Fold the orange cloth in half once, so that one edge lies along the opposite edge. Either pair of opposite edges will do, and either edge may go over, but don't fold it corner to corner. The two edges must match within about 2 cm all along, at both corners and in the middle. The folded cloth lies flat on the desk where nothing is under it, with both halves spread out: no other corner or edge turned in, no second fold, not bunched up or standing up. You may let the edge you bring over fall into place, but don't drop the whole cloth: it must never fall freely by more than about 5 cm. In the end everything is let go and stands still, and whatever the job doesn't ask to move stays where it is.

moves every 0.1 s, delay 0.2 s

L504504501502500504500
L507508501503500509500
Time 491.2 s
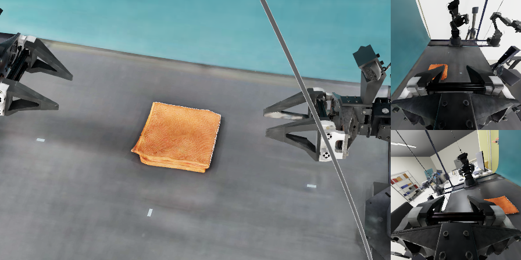C548 R527686425400501507507535594066 L444695451595526482481500402066

L513510502505499513495
L517510502507499516495
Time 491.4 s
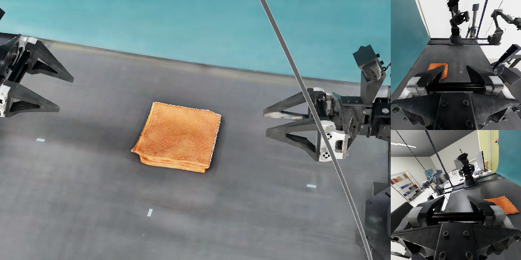C548 R527686425400501507507535594066 L444699451593533482481501402066

L521511503508498517494
L522511503509497517500
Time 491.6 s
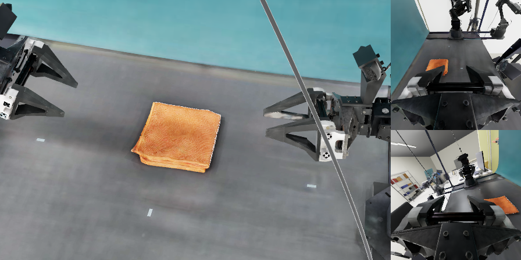C548 R527686425400501507507535594066 L447702451589543484481503402062

L523512503510497517500
L524512503511498516500
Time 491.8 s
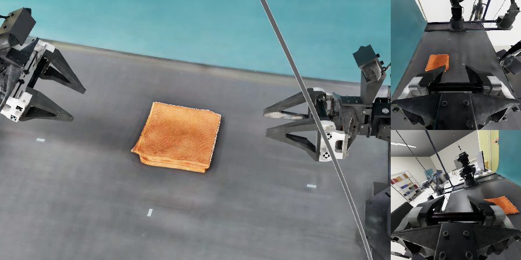C548 R527686425400501507507534594066 L450707452583555488483505402059

L525512502512498516495
L525513501512497515495
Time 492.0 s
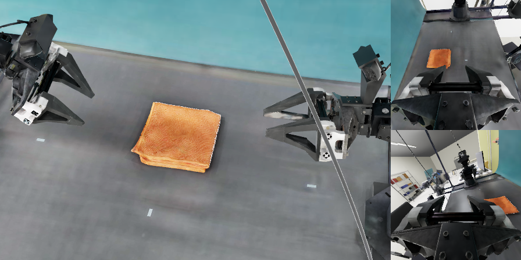C548 R527686425400501507507534594066 L454711454576565494484510402059

L525514501512497515494
L527514501513497514500
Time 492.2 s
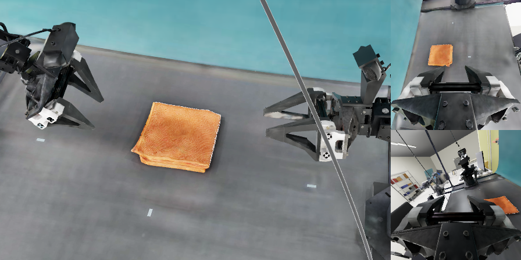C548 R527686425400501507507534594066 L458715454567574501484515402055

L527515501513496513495
L528515501514496512500
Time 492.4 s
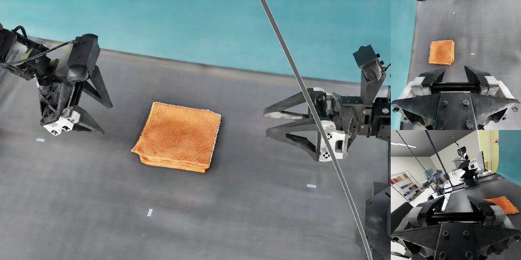C548 R527686425400501507507534594066 L462720455559581508484521403052

L528514500515496511495
L528515502515496511500
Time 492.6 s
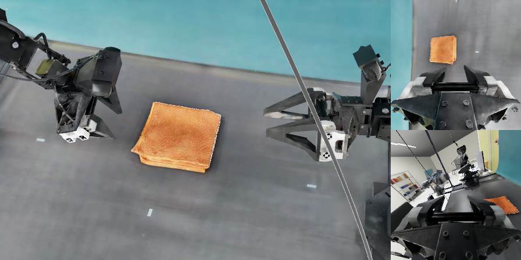C548 R527686425400501507507534594066 L466725456550585517485528405049

L528515501515495511495
L528516502516495510500
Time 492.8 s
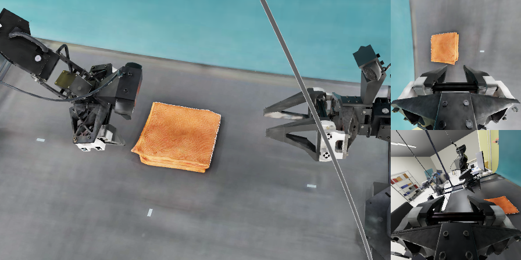C548 R527686425400501507507534594066 L470730457541587526484535408046

L527516501516494509495
L525513500515495507500
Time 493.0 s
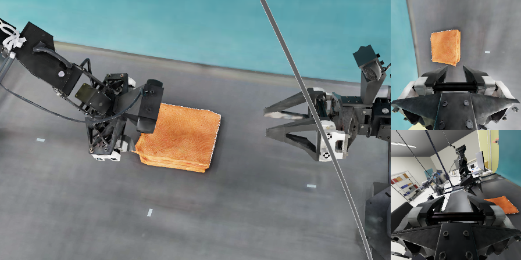C548 R527686425400501507507534594066 L474736458532588536483542411043

L519504499511496503500
L516501498509497502500
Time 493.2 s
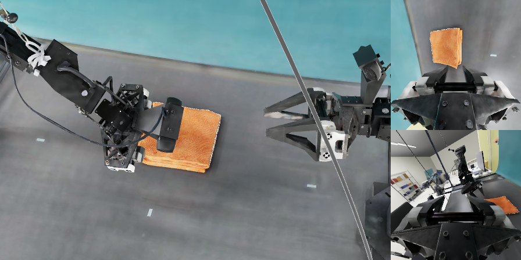C548 R527686425400501507507534594066 L477741459524586545482550415040

L515500498508497501500
L514499498508497501500
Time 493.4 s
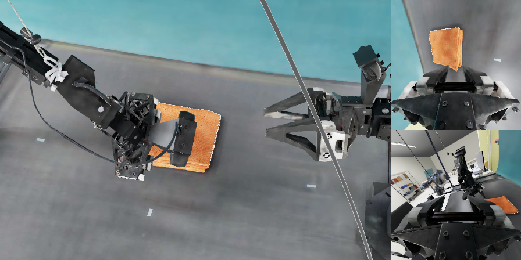C548 R527686425400501507507534594066 L480745460519583552482555418040

L513497498507498500500
L512493498505498499500
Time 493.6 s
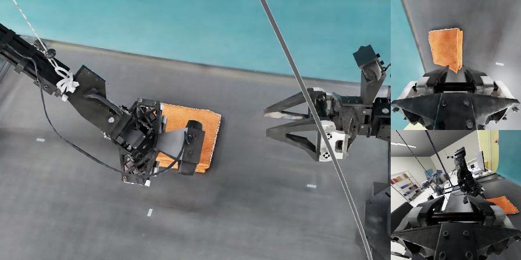C548 R527686425400501507507534594066 L481747460515581556481558421040

L509490497503498497500
L508490497503499497495
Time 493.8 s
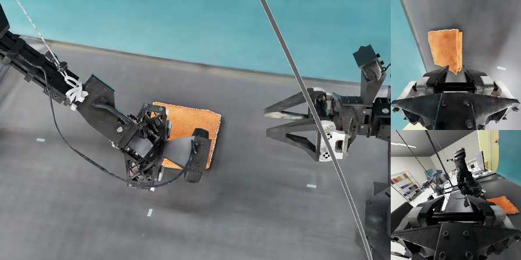C548 R527686425400501507507534594066 L482749461513580558480560422040

L509490496503499497495
L509491496503498498500
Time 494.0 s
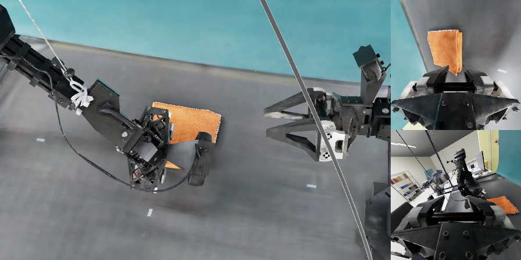C548 R527686425400501507507534594066 L482750461512579560481561423037

L509491497504498498500
L508489496503499497500
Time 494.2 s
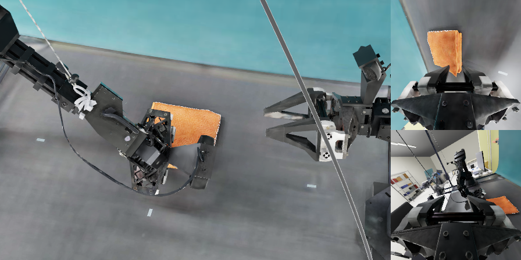C548 R527686425400501507507534594066 L483751461510578562480562424035

L508487495501500496500
L506485495500500496500
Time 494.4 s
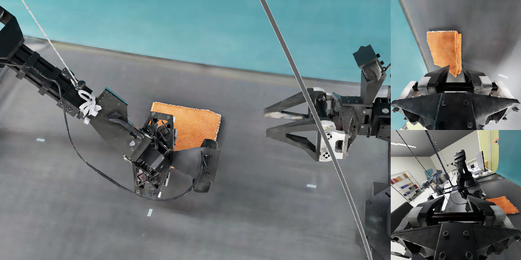C548 R527686425400501507507534594066 L483752461508577564480564426035

L506484496500500495500
L506485497500500495500
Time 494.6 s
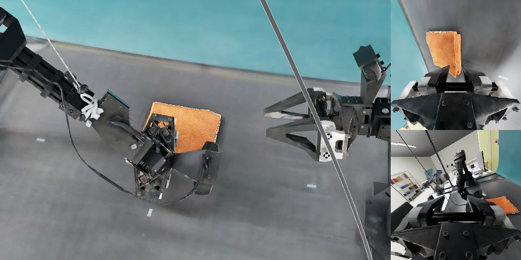C548 R527686425400501507507534594066 L484752461508577564480564426035

L506484495500500495500
L505486496499500496500
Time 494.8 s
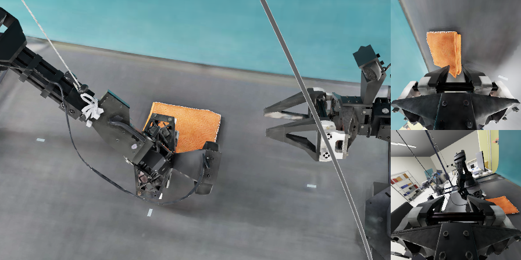C548 R527686425400501507507534594066 L484752461509576564480564426035

L504487497499500497500
L503489499
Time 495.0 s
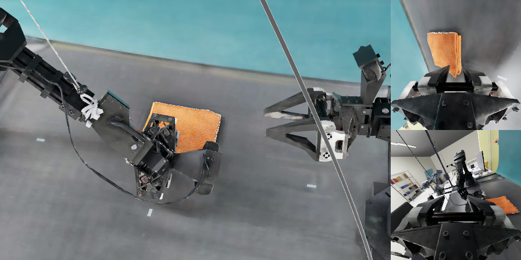C548 R527686425400501507507534594066 L484751460510576564481565426035

L502493499
L500497500
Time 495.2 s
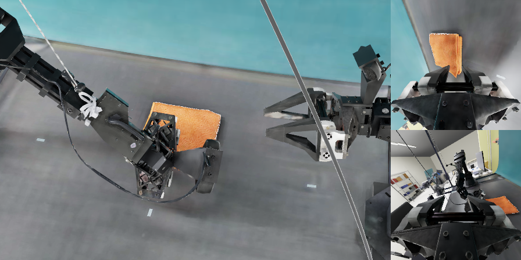C548 R527686425400501507507534594066 L485749460511576564482564426035

hold
hold
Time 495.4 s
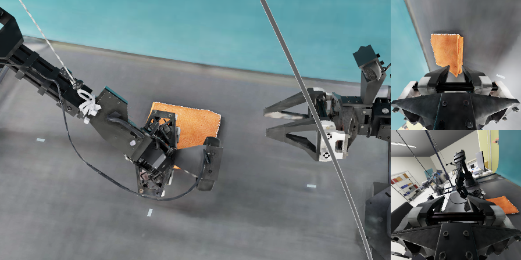C548 R527686425400501507507534594066 L485749460511576564482564426035

hold
hold
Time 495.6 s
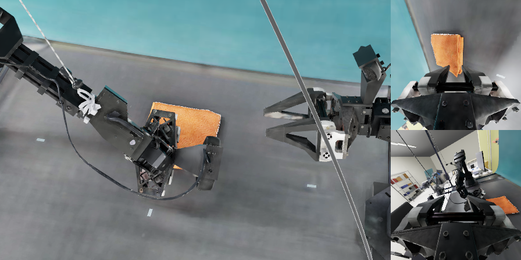C548 R527686425400501507507534594066 L485748460511576563482564426035

L502505500
L504513498
L506517498
L505522498501499501500
L503520499
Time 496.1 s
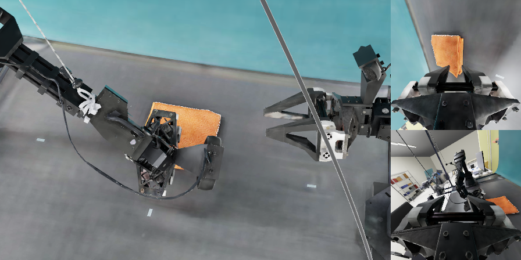C548 R527686425400501507507534594066 L487750459512577563483564425035

L502519500
L500518502
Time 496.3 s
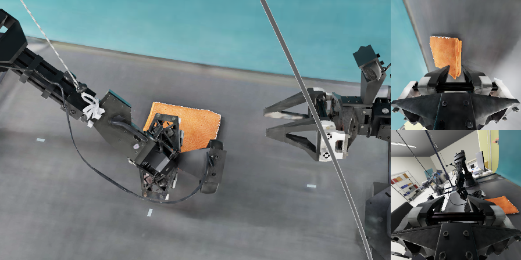C548 R527686425400501507507534594066 L487751459512577563483564425035

L500518503
L500515503
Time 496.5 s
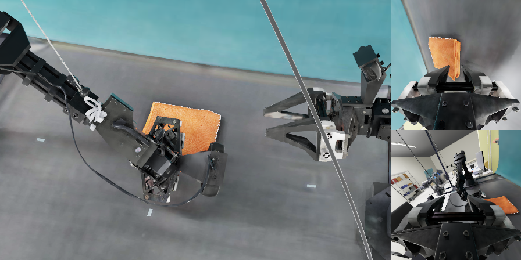C548 R527686425400501507507534594066 L488753459512576563483564425035

L499516504
L498517504
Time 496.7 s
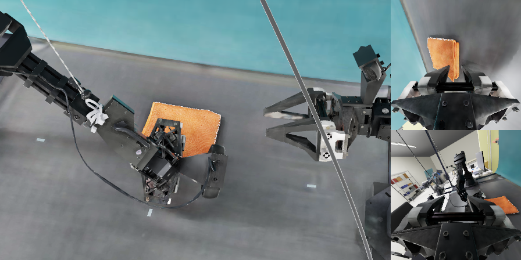C548 R527686425400501507507534594066 L488754459512577563483564425035

L497517504
L497514504
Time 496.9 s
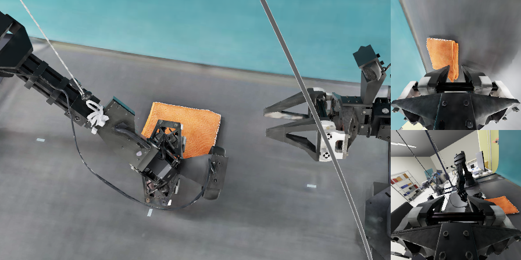C548 R527686425400501507507534594066 L488755459513577563483564425035

L497513505
L496512504
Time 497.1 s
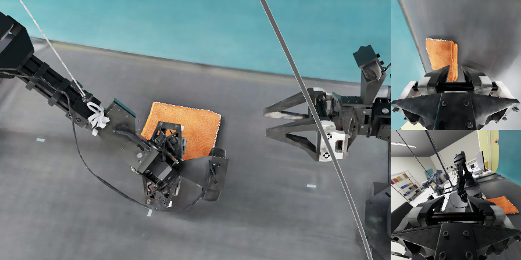C548 R527686425400501507507534594066 L488755459513577563483564425035

L497511504
L497511504
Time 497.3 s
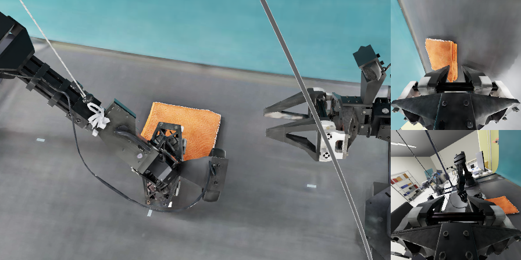C548 R527686425400501507507534594066 L488755459513577563483564425035

L496509504
L497507503
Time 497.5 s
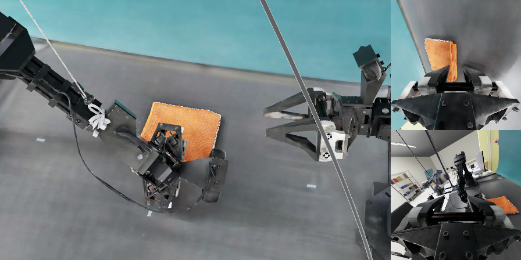C548 R527686425400501507507534594066 L488756459513576563483565426035

L497507502
L497507503
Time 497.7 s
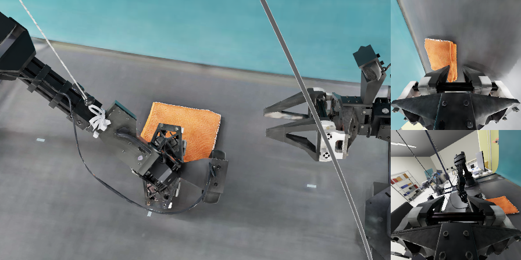C548 R527686425400501507507534594066 L488756459513576564483565426034

L497506503
L497507503
L497507503
L497507503
L497507503
L497506502
L496507503
L498506506
L498504509
L499503511
L499503510
L499503512
L498503512
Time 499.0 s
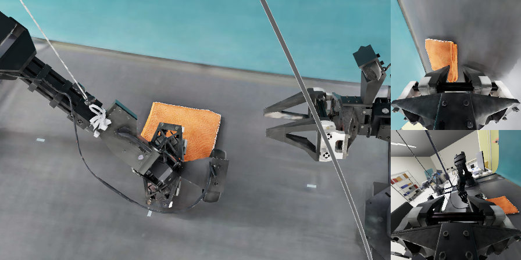C548 R527686425400501507507534594066 L489756460513576564483565426034

L498503512
L498503510500499501467
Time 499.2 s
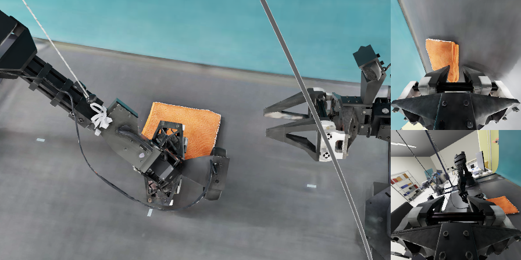C548 R527686425400501507507534594066 L489756461513576564483565426034

L497503510500499501467
L498501506500499501481
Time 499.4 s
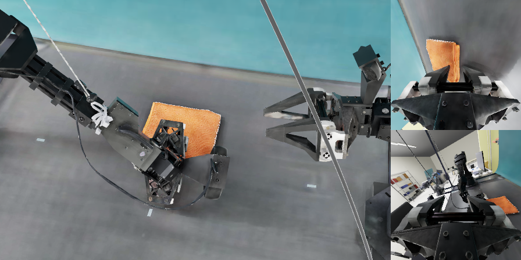C548 R527686425400501507507534594066 L489757463512576564483565426020

L499500500500500501493
L499499499500500501493
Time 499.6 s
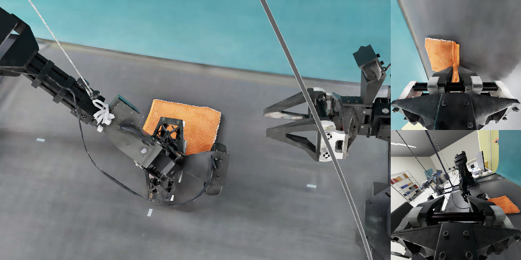C548 R527686425400501507507534594066 L489757464511576564483565426008

L499500499500500501493
hold
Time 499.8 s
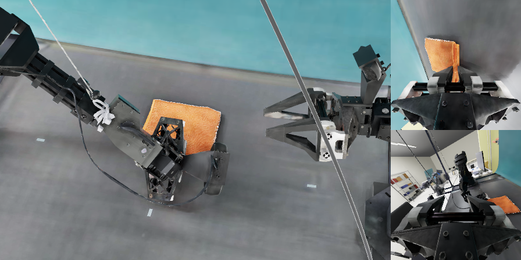C548 R527686425400501507507534594066 L489758464511576564483565426008

hold
hold
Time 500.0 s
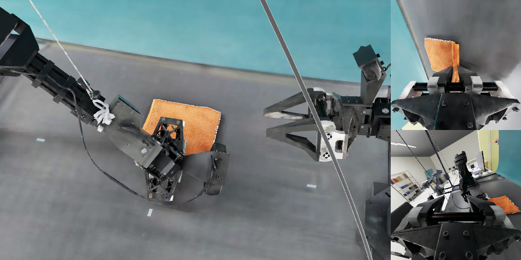C548 R527686425400501507507534594066 L488758464511576564483565426008

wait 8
L501493502495501501493
L501487503490501502493
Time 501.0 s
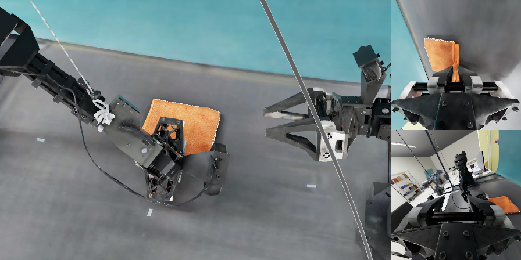C548 R527686425400501507507534594066 L488758464510576564483565426008

L502475509484499502493
L504465514480498502493
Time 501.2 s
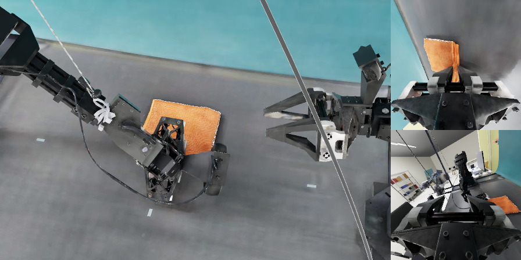C548 R527686425400501507507534594066 L488757464508581558479558422008

L507462522479497501493
L508463525478497500493
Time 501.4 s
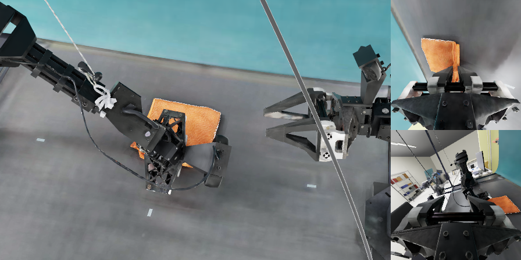C548 R527686425400501507507534594066 L488754466506586551477551417008

L508468528478498500493
L508471528479498501493
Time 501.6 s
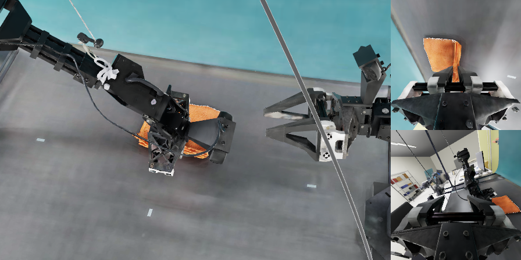C548 R527686425400501507507534594066 L489749470503592539478539411008

L510476531479498501493
L510480531479498501493
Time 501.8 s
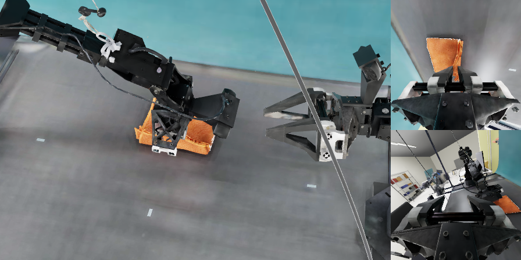C548 R527686425400501507507534594066 L490746475501596527477526406008

L510490534479498501493
L509500535478498503493
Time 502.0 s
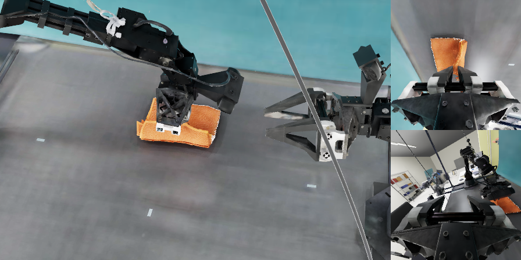C548 R527686425400501507507534594066 L492742481500599515477514404008

L508509532479499503493
L508511526481499502493
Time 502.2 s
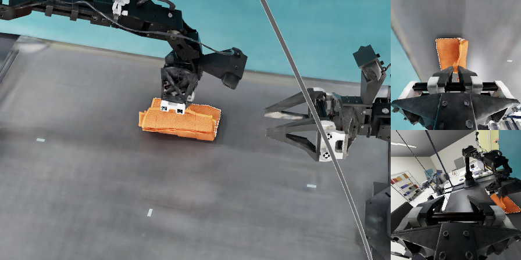C548 R527686425400501507507534594066 L493742489497600499478498402008

L506511519485499502493
L504511512487499502493
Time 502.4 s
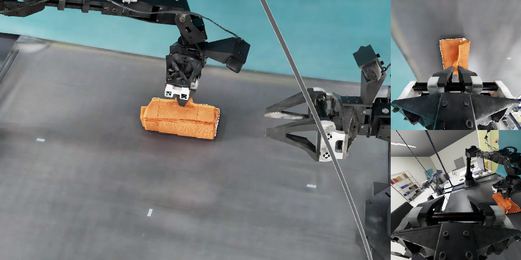C548 R527686425400501507507534594066 L494744494496599488479487403008

L503511507488500502493
L503510504489501502493
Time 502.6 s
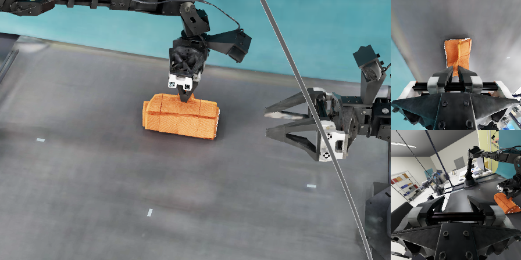C548 R527686425400501507507534594066 L495746496495598483480482404008

L504507502491501501493
L504503502493500500493
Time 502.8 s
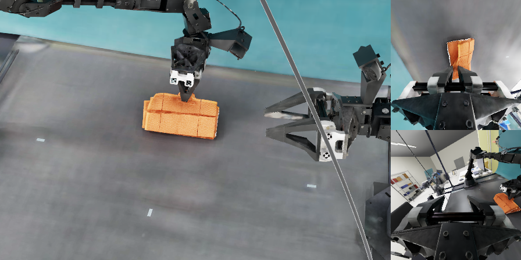C548 R527686425400501507507534594066 L495748498493597476480475405008

L503503501493500499493
L503503501492500499493
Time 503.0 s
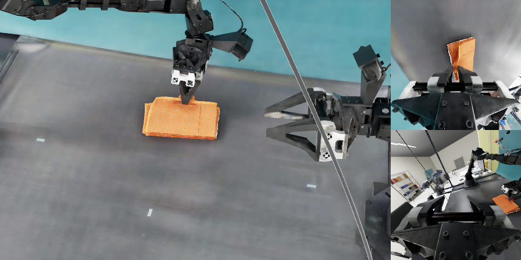C548 R527686425400501507507534594066 L495749498492596473481471406008

L503503501492500500493
L503504501492500500493
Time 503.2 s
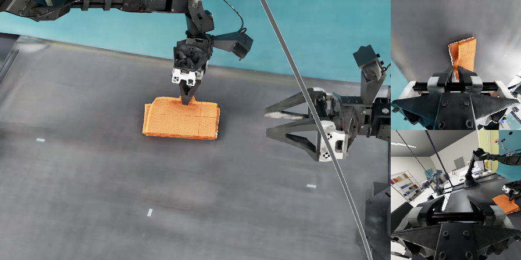C548 R527686425400501507507534594066 L495751499492595469481468407008

L503501500494501500493
L502500500496501499493
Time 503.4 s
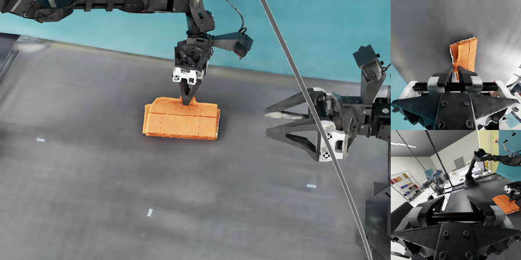C548 R527686425400501507507534594066 L495752499491593465481464409008

L502498499
L501498499
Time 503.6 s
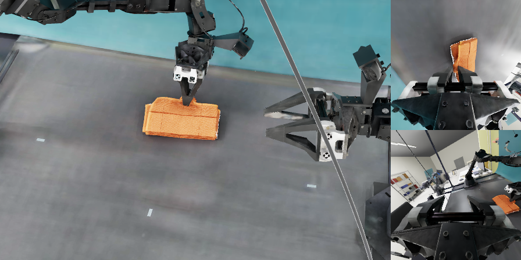C548 R527686425400501507507534594066 L496752499490592463481461410008

L501498499
L502498499
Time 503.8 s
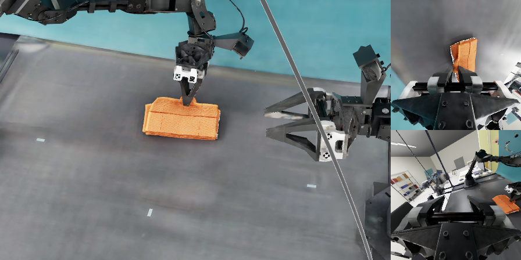C548 R527686425400501507507534594066 L496752499490592462481461410008

L501498499
L501498499
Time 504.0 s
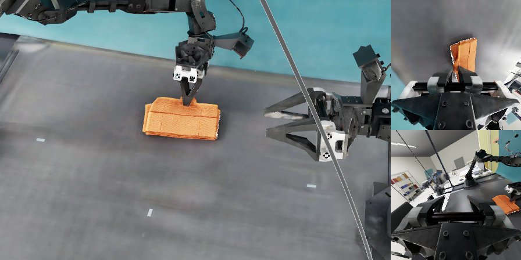C548 R527686425400501507507534594066 L496752499491592462481461410008

L501498499
hold
